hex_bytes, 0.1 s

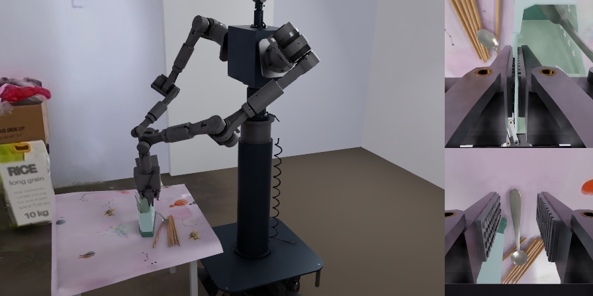R -318 915 1828, 20 90 -38, 89 0 45, 28. L -292 822 1607, -3 90 44, -100 1 -9, 2. Base. Head 0 60. Camera 967, 0 34 94, 100 0 0

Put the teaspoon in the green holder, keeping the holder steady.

7DE7FB84A7F77F17D5A0B800800800800800800FFF800800800800800
